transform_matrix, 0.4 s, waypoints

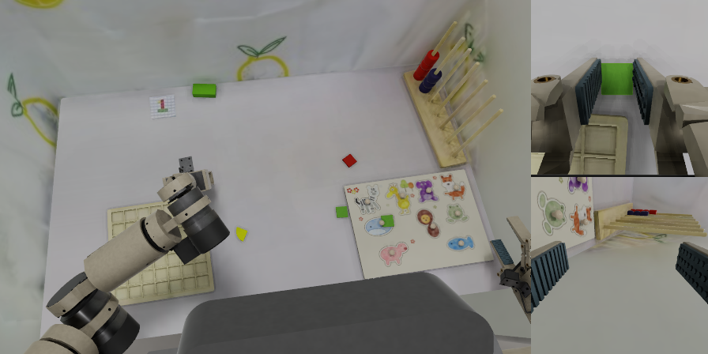R 224 -450 129, 94 0 -35, 35 3 94, 76. L 440 155 18, 34 3 -94, 9 -100 0, 24. Camera 133 30 904, 32 -4 -95, -13 -99 0
right matrix: -0.008 0.353 0.935 0.224 1.000 0.025 -0.001 -0.450 -0.024 0.935 -0.353 0.129; gripper: 0.076
left matrix: 0.935 0.088 0.343 0.440 0.082 -0.996 0.031 0.155 0.344 -0.001 -0.939 0.018; gripper: 0.024

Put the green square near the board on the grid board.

left matrix: 0.936 0.087 0.342 0.439 0.082 -0.996 0.031 0.155 0.344 -0.001 -0.939 0.023; gripper: 0.019
